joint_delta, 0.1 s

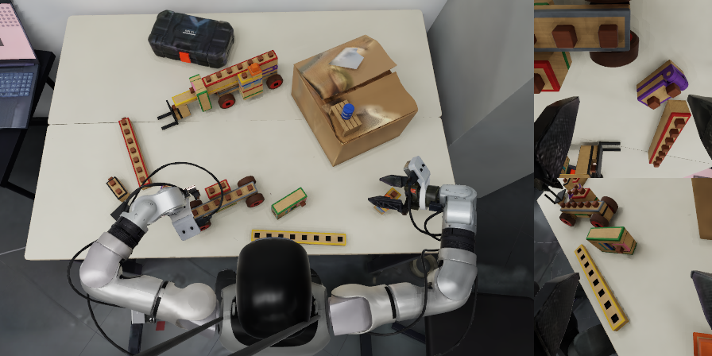R joints -30 -91 23 23 68 31 83, 269 -258 173, 30 83 -47, 71 -52 -48, 81. L joints -85 92 -78 -15 17 -29 -67, 267 228 106, 23 11 -97, -41 91 0, 77. Camera 14 3 1034, 32 0 -95, -2 -100 -1

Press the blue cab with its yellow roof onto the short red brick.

R606492472577506349516501 L500500500500500500500502
